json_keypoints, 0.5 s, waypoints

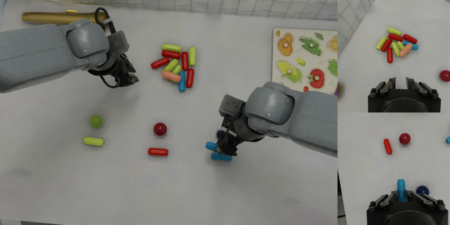R 337 -117 79, -13 25 -96, 95 -25 -19, 18. L 503 105 82, 13 -31 -94, -90 -44 3, 27. Camera 118 -16 1331, 23 2 -97, 9 -100 0
{"right": {"points": [352.4, -146.8, 194.6, 319.0, -112.2, 83.1, 354.7, -121.5, 75.8]}, "left": {"points": [488.1, 142.3, 195.5, 482.3, 94.5, 83.1, 524.2, 115.2, 81.9]}}

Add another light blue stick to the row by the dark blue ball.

{"right": {"points": [323.6, -158.2, 156.4, 287.2, -137.6, 43.5, 306.7, -137.5, 39.0]}, "left": {"points": [527.9, 114.6, 193.6, 530.4, 65.3, 81.7, 570.3, 89.4, 81.7]}}
